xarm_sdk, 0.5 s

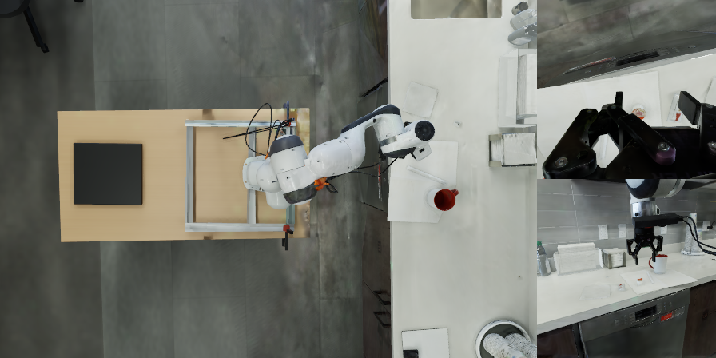R 474 137 154, 3 -7 -100, 21 97 -6, 69. Camera -43 43 2008, 0 -3 -100, 100 2 0
arm.set_servo_cartesian([474.4, 136.8, 154.0, -176.4, 2.8, 167.8])
arm.set_gripper_position(672)

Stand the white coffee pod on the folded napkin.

arm.set_servo_cartesian([538.7, 119.2, 104.1, -178.5, 1.7, 158.0])
arm.set_gripper_position(626)
